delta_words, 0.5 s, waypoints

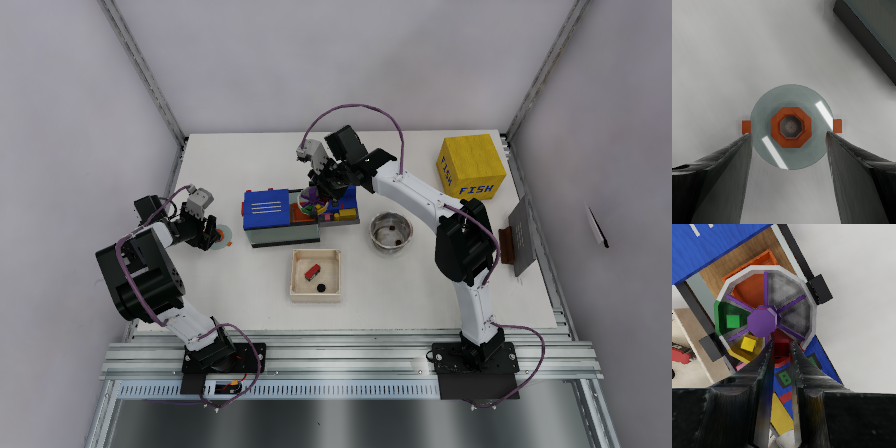R -51 800 571, -64 71 31, 42 -2 91, 11. L -378 914 523, 40 64 66, 85 2 -53, 57. Camera 966, -2 86 51, 100 2 0

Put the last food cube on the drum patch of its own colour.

R left 1 down 2 near 1 tipaway 0 open 13 L tipaway 0 open 1
